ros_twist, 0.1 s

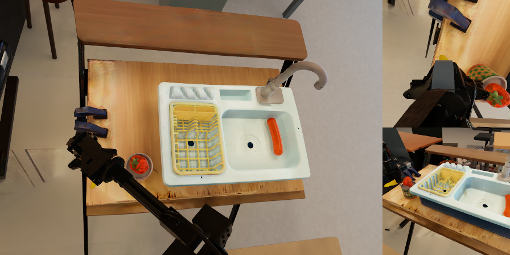R 308 252 16, 3 -14 -99, 29 -95 15, 20. Camera 141 253 738, 32 -29 -90, -8 -96 28

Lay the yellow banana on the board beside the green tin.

twist: {linear: {x: -0.003, y: -0.002, z: -0.051}, angular: {x: -0.03, y: 0.00, z: 0.05}}
gripper: {position: 0.000}
